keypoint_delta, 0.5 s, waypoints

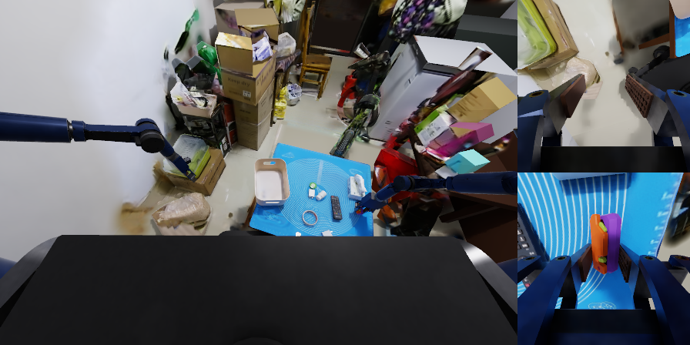R 587 916 332, -1 100 1, 95 1 -32, 32. L -336 703 427, 9 100 3, 79 -5 -61, 54. Base. Camera 947, 1 84 54, 100 -1 0

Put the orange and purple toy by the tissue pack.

R499511499488500505516500495 L501500500502500498494499502 B500500500
